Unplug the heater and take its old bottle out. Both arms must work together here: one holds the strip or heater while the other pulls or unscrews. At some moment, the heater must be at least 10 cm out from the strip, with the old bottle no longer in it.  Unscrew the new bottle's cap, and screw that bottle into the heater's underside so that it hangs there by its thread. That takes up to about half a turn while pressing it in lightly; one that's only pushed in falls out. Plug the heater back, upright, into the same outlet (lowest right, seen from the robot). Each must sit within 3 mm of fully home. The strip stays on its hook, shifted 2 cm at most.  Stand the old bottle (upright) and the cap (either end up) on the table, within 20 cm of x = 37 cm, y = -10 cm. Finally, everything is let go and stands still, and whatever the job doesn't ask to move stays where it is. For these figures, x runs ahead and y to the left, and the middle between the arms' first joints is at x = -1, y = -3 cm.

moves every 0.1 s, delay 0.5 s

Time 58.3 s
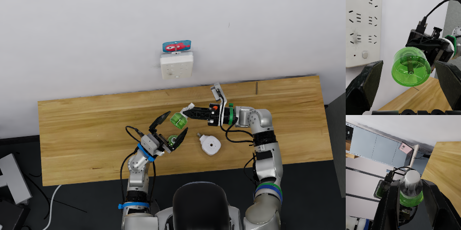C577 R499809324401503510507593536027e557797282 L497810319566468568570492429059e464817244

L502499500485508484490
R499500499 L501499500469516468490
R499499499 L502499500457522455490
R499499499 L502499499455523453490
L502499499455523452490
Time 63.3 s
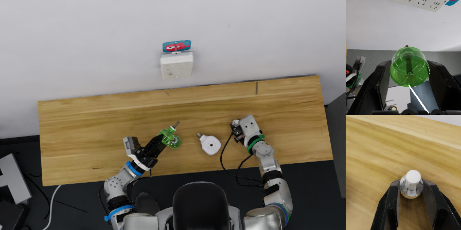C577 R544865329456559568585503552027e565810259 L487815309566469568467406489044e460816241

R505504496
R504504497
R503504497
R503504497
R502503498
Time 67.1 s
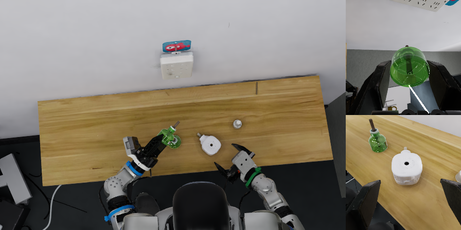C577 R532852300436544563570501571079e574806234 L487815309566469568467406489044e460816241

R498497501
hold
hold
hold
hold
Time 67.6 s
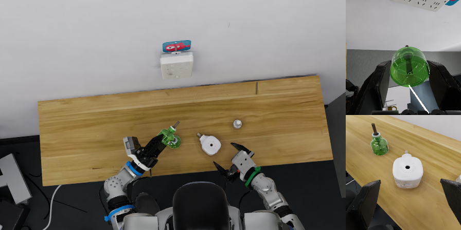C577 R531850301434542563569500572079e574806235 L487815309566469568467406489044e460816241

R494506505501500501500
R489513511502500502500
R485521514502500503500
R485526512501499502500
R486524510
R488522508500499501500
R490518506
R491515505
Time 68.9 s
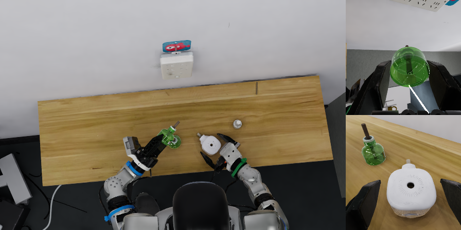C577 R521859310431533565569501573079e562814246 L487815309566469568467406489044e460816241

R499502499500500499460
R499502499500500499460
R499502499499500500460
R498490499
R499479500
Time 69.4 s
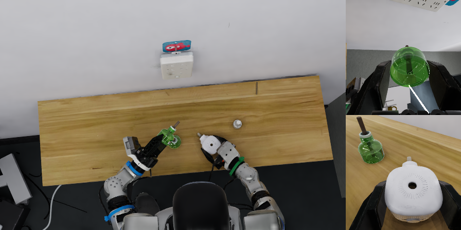C577 R520861311431534564569501573055e560814248 L487815309566469568467406489044e460816241

R497464504496499504490
R495455510494499510490
R493452512489498515490
R493454512486497518490
R492454513485497520490
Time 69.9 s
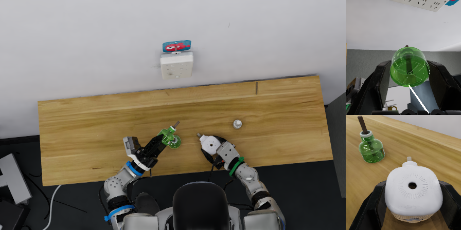C577 R520861310432536563568501573055e561814248 L487815309566469568467406489044e460816241

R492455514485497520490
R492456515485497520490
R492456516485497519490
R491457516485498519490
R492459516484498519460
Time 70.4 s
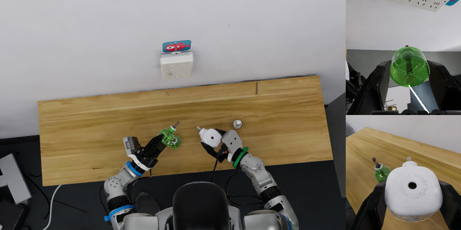C577 R519844314424534556564521574055e569810248 L487815309566469568467406489044e460816241

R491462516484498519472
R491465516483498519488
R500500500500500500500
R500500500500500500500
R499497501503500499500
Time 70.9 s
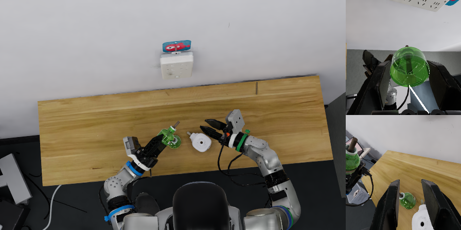C577 R514827321414523546550553568020e570808257 L487815309566469568467406489044e460816241

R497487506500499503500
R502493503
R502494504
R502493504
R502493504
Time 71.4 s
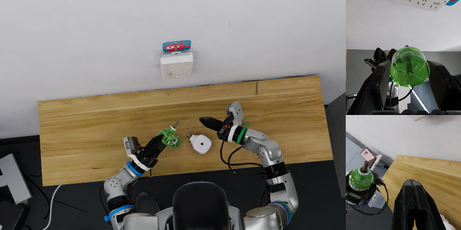C577 R511822323411519541543566562000e568807262 L487815309566469568467406489044e460816241

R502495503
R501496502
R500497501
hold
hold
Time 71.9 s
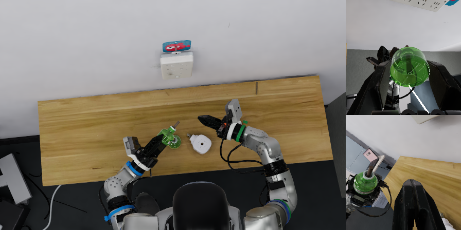C577 R511820323410518540541567562000e568806263 L487815309566469568467406489044e460816241

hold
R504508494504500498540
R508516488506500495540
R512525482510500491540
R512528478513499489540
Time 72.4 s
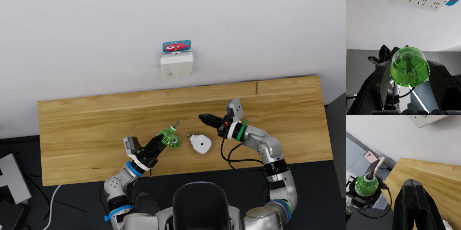C577 R511819324410517541541567562000e568806263 L487815309566469568467406489044e460816241

R509522483511499491537
R509522483512499490522
R511526481512499489507
R510525481511499489500
R509525482512499489500
R510527482512499488500
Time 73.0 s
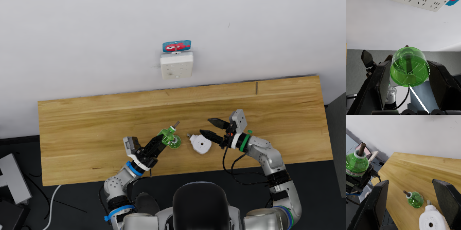C577 R516828318413521544547557567065e571808255 L487815309566469568467406489044e460816241

R509526483510499489500
R505522485509499491500
R503520487508499492500
R503519487507499492500
R503517489506499493500
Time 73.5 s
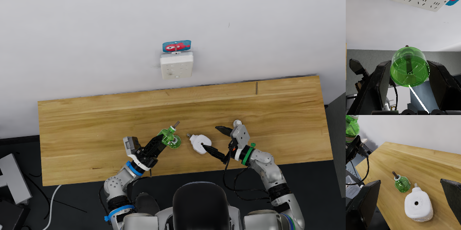C577 R521837311416526548554537575079e572808247 L487815309566469568467406489044e460816241

R502515489504499494500
R500514491505499494500
R498514492505499493500
R497514493506500492500
R497514492506500492500
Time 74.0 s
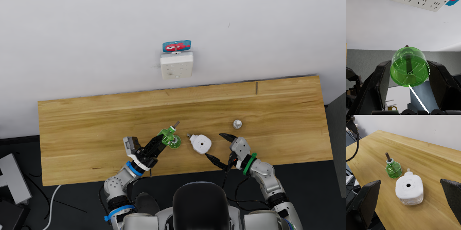C577 R523844307419529552558520579079e571809242 L487815309566469568467406489044e460816241

R497512492504499494500
R497509492501498496500
R498507493
R498506493
R498505494
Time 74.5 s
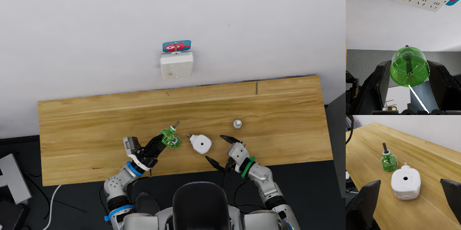C577 R524848306422531555559506580079e569810241 L487815309566469568467406489044e460816241

R498505494
R499504494
R499503496
R499502498
hold
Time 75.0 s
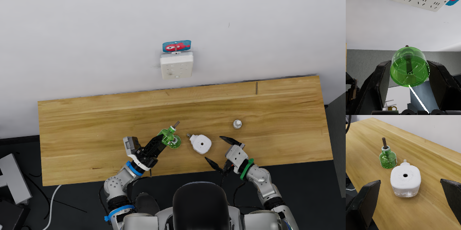C577 R523850305423532556559502581079e569810240 L487815309566469568467406489044e460816241

hold
hold
hold
R494506505
R488513509501501500500
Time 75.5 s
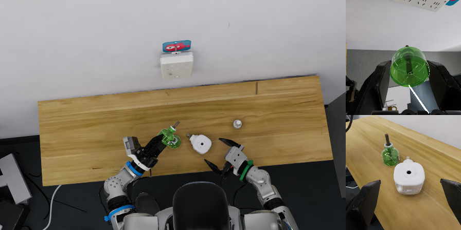C577 R523851304423533555558502581079e568811240 L487815309566469568467406489044e460816241

R485519511
R485521511500501498500
R486520509
R487518508
R491515506
R492512505
R495509504
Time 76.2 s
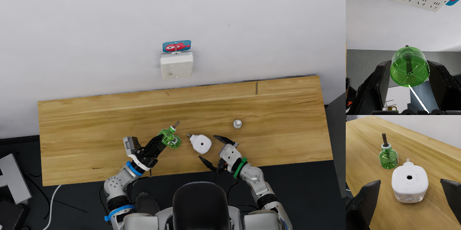C577 R518855307423532556559501581079e564813244 L487815309566469568467406489044e460816241

R495506503
R497504501500500499460
R498502500500500499460
R499500500500500499460
R499499500500499500460
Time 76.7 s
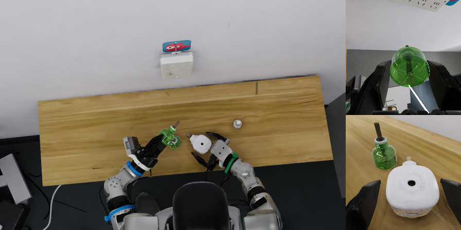C577 R513861311424533556560501580079e557815251 L487815309566469568467406489044e460816241

R498499500500499500460
R499499500500499500460
R499488501
R499477502
R499464504497500505490
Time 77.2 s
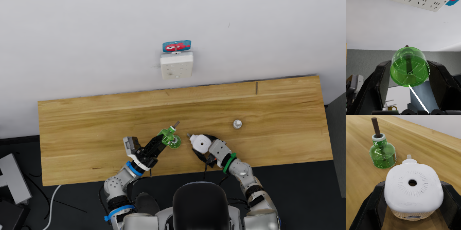C577 R513862312425534556560501580055e556815253 L487815309566469568467406489044e460816241

R495454509493500510490
R495453510488499515490
R496454511485499517490
R497456512483499518490
R498456514483499519490
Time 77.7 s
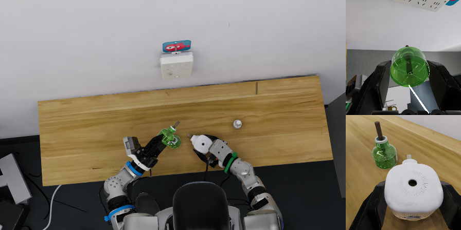C577 R513859311424536555559501581055e559814250 L487815309566469568467406489044e460816241

R496456514483499519490
R497457515483499519490
R497458515483499519490
R497458515484499519490
R496461515483499519490
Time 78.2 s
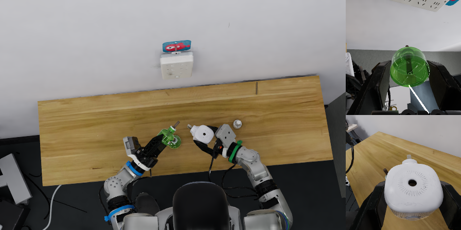C577 R512841316417530548555527579055e565812252 L487815309566469568467406489044e460816241

R496463516483499518490
R494464515483499519490
R492466514482499519490
R490469511482499519490
R488472510483499519490
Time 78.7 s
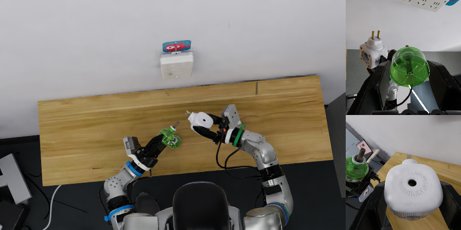C577 R510824322410519540543558569055e565809261 L487815309566469568467406489044e460816241

R488480505487499516490
R491486502491500512490
R493490500494500509490
R493489500495500509490
R493491500495500508490
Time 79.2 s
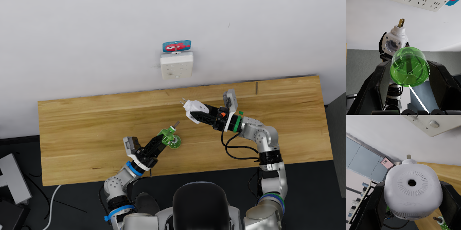C577 R506812328406506535524583551055e561806270 L487815309566469568467406489044e460816241

R494490500496499508490
R497491501498500505490
R499492502500500504490
R499490502501500503490
R500490501502500503490
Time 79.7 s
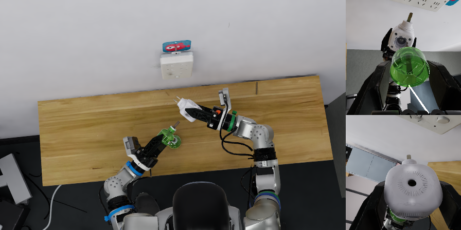C577 R501809328406498534512591539055e557806272 L487815309566469568467406489044e460816241

R500491501502500503490
R500492501
R499494501
R500497501
hold
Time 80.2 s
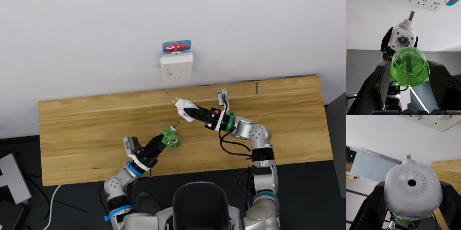C577 R500809327406496534509593535055e556807272 L487815309566469568467406489044e460816241

hold
hold
hold
L505498506500499500505
L510495512500498499500
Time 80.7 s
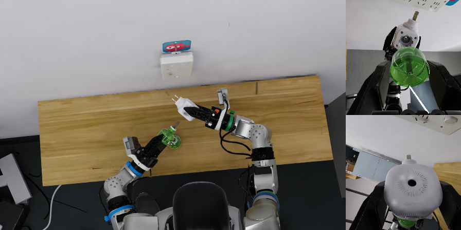C577 R500807328406493534506593537055e556806272 L487815309566469568467406489044e460816241

L514493516500497498500
L514492516
L510494511
L509495510
L510495509
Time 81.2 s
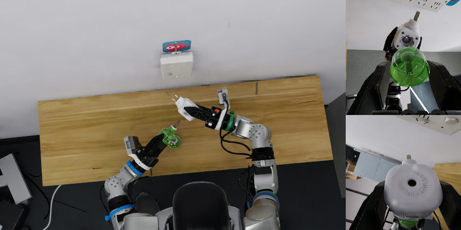C577 R500807328406492534506593537055e556806272 L488815310566469569467406489044e461816241

L510495510
L507497506
L506497505
L506497506
L506496507
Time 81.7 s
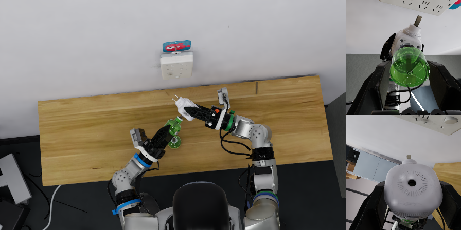C577 R500807328406493534506593537055e556806273 L493812316563468570466407488045e465817245

L505497506
L505497505
L505497506e509500505
L504497505515492516500e507501500
R498501497 L503498503529484533500
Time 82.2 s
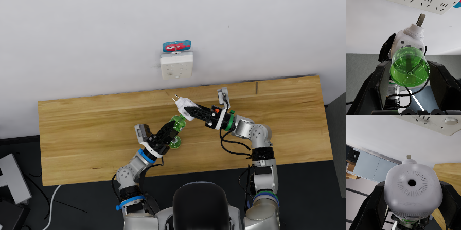C577 R500807328406492534506593537055e556806273 L496811318564468570466407489045e467817247

R497501496 L502498502540478545500
R497500496 L501497503543477548500
R498499497 L502497503544477549500
R498499497 L502497502544477549500
R498499497 L502497501544476549500
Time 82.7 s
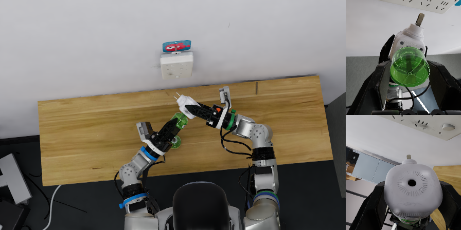C577 R501807329407492536507592538055e556806273 L497811320564468570474406480045e469817248

R498499498 L502498501544476548500
R499499499 L501499501543476548500
L501500501543476548500
L501499502542476548500
L501500501542476547500
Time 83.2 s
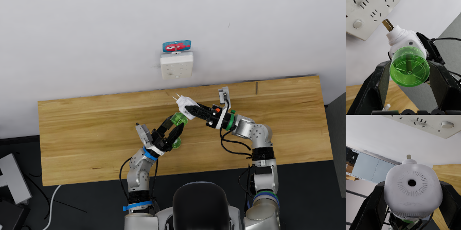C577 R501807329407493536507593537055e556806273 L498810320564467569545443431045e470818244

R500499498 L500500501542477546500
L500500502542477545500
L500500501542478545500
L500500500500500500500
R501502501 L500500500500500500500
